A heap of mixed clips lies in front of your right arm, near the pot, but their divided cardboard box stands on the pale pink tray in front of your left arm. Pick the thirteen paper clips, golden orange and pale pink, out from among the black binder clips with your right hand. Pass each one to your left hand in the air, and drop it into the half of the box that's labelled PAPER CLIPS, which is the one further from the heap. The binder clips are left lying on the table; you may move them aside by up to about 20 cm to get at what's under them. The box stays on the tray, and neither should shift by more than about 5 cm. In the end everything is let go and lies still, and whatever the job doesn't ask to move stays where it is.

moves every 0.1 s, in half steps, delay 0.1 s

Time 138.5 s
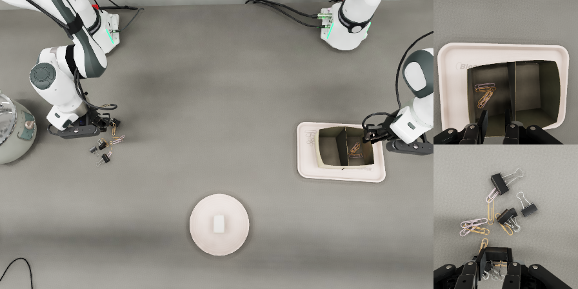C570 R382745355500600500400500490031e370592431 L614727331479598501402479505027e622592427

R500500496
hold
hold
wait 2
R472502503
R442504506
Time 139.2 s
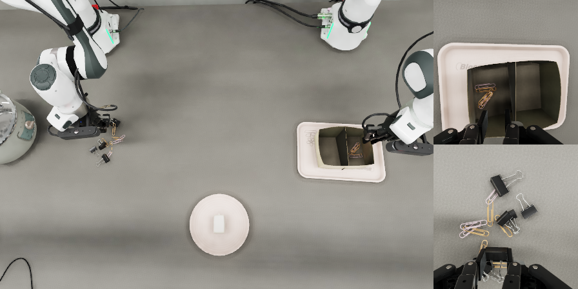C570 R381745354500600500400500490031e370592431 L614727331479598502402479505027e622592426

R436504508
R418508513
R411510519
R425508519
R439532518
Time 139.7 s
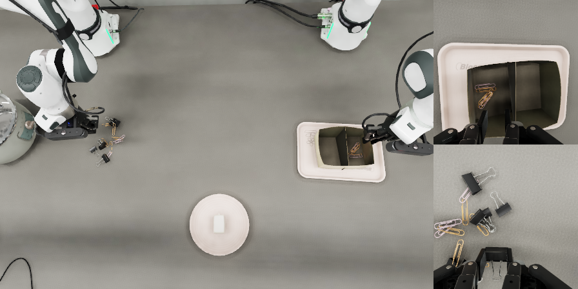C570 R369746354499600500400499492031e368592429 L614727331479598502402479505027e622592426

R455556518
R472554515
R486548512
R498536510
R506524504
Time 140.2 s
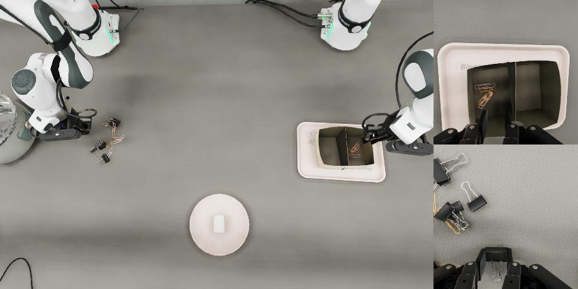C570 R361753356498600500400498491031e368594425 L614727331479598502402479505027e622592426

R506516502
R504508500500498494514
R502504498500500494511
R502502498500500494511
R504502500500500494507
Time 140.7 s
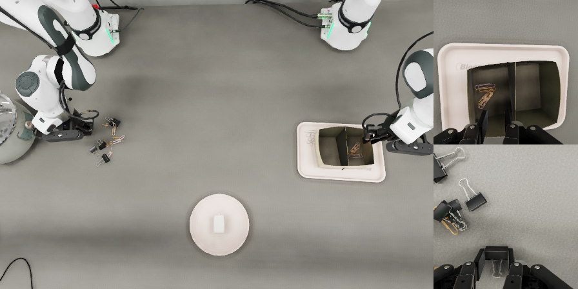C570 R361756356498600500400498491038e369596422 L614727331479598501402479505027e622592427

R504502502
R502502502
hold
hold
hold
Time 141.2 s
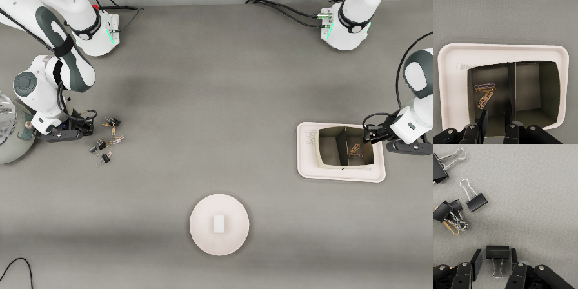C570 R362756356500600500400500491041e368596422 L614727331479598501402479505027e622592427

hold
hold
R502488500
R500474500
R500450502
R500428504
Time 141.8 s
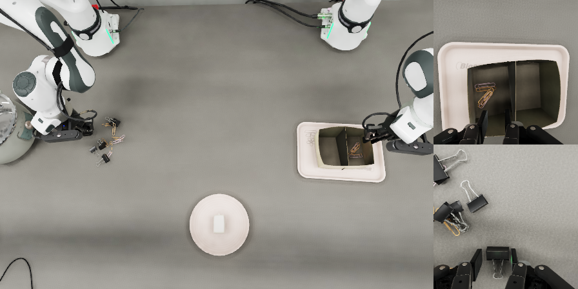C570 R362755356500600500400500491041e368596422 L614727332479598502402479505027e622592427

R516430503500516502482
R534444505500534500482
R546462506500546502482
R550478508500550502500
R546486506502552504500
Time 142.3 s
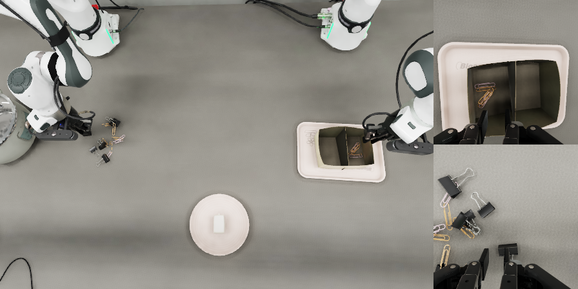C570 R366748354502600500400502506024e367593428 L614727332479598502402479505027e622592427

R544488505502552504500
R542488501502554504500
R540488497500554504500
R540490495500556504500
R540492495502556504500
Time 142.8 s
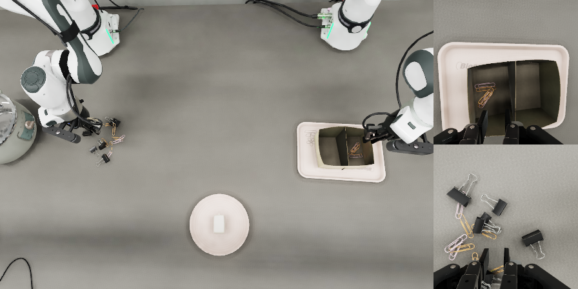C570 R377747353502600499408502538023e370593429 L614727332479598502402479505027e622592427

R540494495502556504500
R540498495502556504500
R540500493502556506500
R540502493502556506500
R542504491502556504500
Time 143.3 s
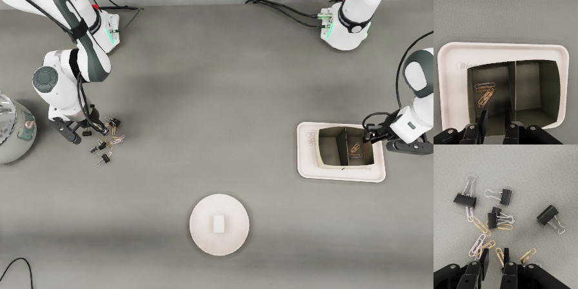C570 R386746352502600499426502567023e373593429 L614727332479598502402479505027e622592427

R542504491502556504500
R538506491502554504500
R534506493502550504500
R530506493502544504500
R522508493502536502500
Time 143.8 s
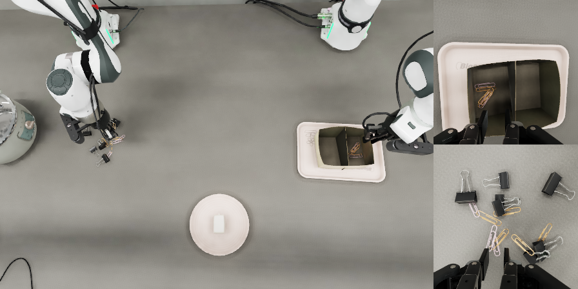C570 R394747351501600500450501587023e378595428 L614727332479598502402479505027e622592427

R518508495502532502500
R514508496502528504500
R514506496500526504500
R516506497500526504500
R512504498500522502500
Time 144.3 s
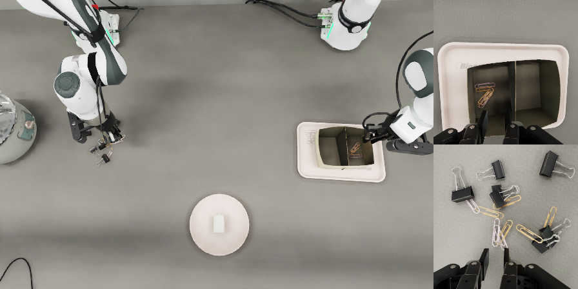C570 R398749350501600500465500594023e381596426 L614727332479598502402479505027e622592427

R506502498500516502500
R500500498500512502500
R498498498500510504500
R498498498500508504500
R498498498500506504500
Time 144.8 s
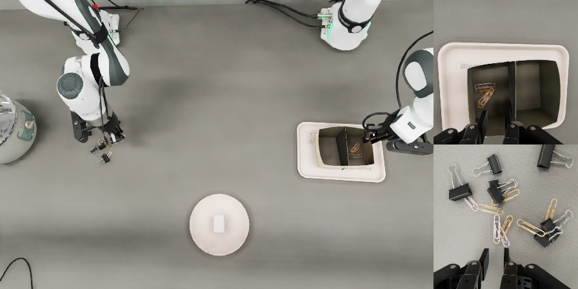C570 R400749350501600500470500595023e382597426 L614727332479598501402479505027e622592427

hold
hold
hold
hold
R496500500
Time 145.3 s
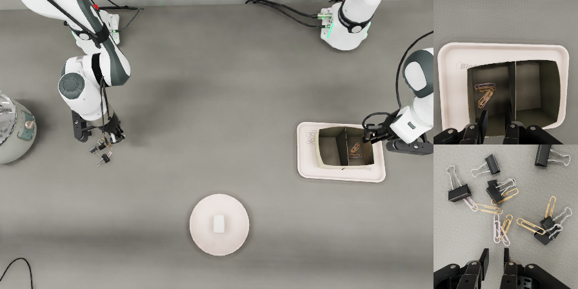C570 R400749350500600500473500596023e383597426 L614727332479598501402479505027e622592427

hold
hold
hold
hold
R488512496
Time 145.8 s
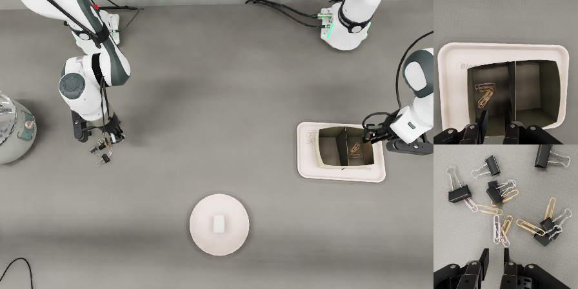C570 R399749350500600500473500596023e383597426 L614727332479598501402479505027e622592427

R480522493500502500500
R474528489
R477528485
R488526486
R498524488
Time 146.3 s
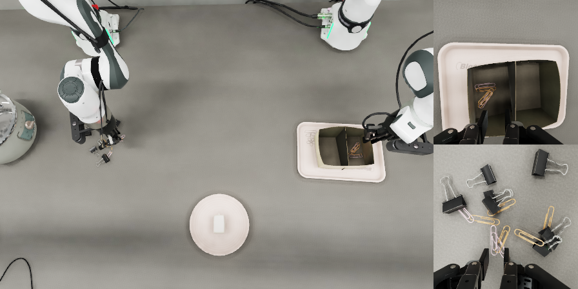C570 R395752349497600501475498597023e384598424 L614727332479598501402479505027e622592427

R506524492498498494500
R510522494498498494500
R510520494498498492500
R510518494498498492500
R510516496498498492500
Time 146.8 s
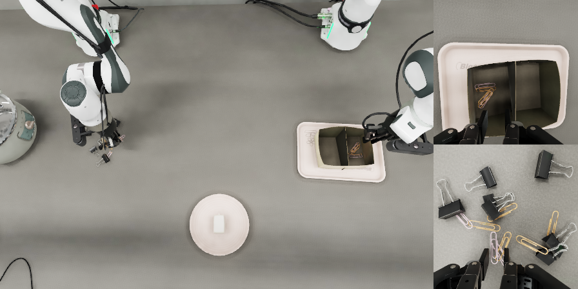C570 R395755349496600501475498597023e385600421 L614727332479598501402479505027e622592427

R510514496498498492500
R510512496498498492500
R510510496498498492500
R508508494496498494500
R508506494496498494500
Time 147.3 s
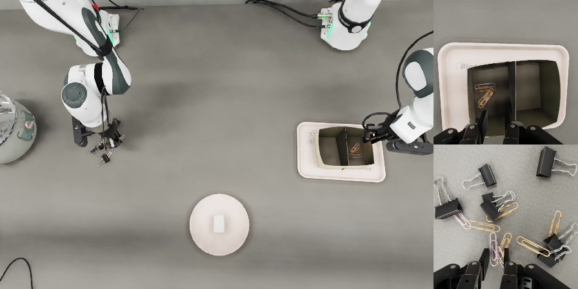C570 R395757349497600502475498597023e386601420 L614727332479598501402479505027e622592427

R508506496498498494500
R508506498498498494500
R510504498498498494500
R508504496498500494500
R504502498
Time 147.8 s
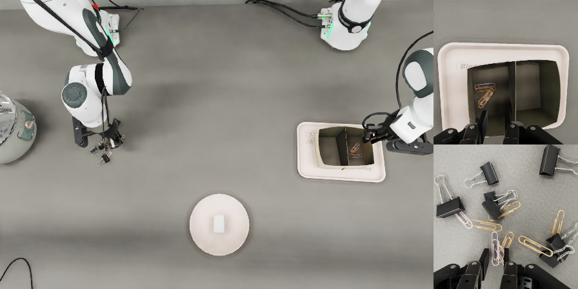C570 R395757348498600501474499597023e386601420 L614727332479598501402479505027e622592427

hold
hold
hold
hold
hold
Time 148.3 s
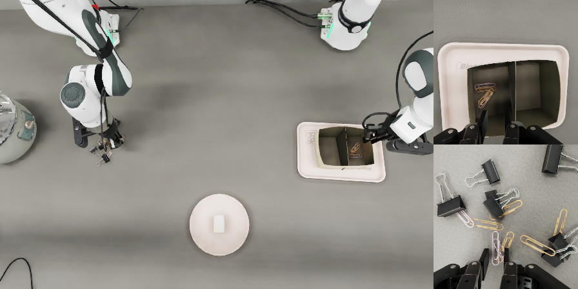C570 R396758348500600500474500597023e386601419 L614727332479598501402479505027e622592427

hold
hold
R500500502500500500486
R500500502500500500486
R500500502500500500487
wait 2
